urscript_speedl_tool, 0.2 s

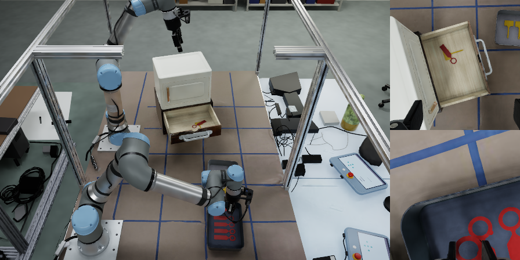R 188 1436 944, -1 100 0, -29 0 -96, 28. L -71 798 1494, 26 97 0, -1 0 -100, 87. Camera 1490, 0 68 74, 100 0 0

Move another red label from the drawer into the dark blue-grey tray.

speedl(in_tool([0.023, 0.054, 0.033, 0.00, 0.00, -0.45]), a=5) # right
rq_move(254) # right
speedl(in_tool([0.000, 0.000, 0.000, 0.00, 0.00, 0.00]), a=5) # left
rq_move(0) # left
